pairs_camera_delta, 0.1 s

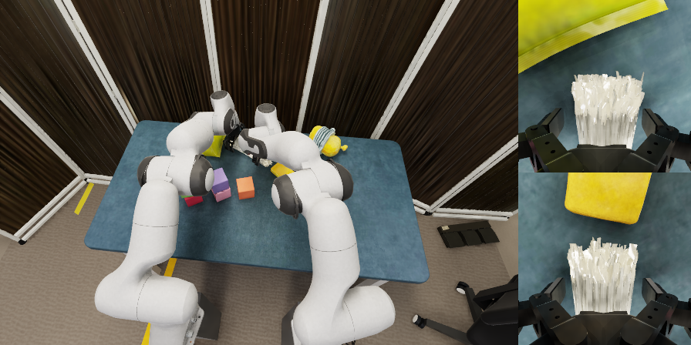R 17 -71 1323, -3 54 84, -56 68 -47, 85. L -106 -140 1364, 17 53 83, 56 -75 36, 85. Camera 1099, 1 -54 -84

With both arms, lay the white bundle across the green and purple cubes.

R: position x=-1 y=-4 z=+3 rotation rx=+1.0 ry=-0.3 rz=+0.2 grip=-40 | L: position x=+2 y=-7 z=+5 rotation rx=+1.5 ry=+0.3 rz=-0.7 grip=-40
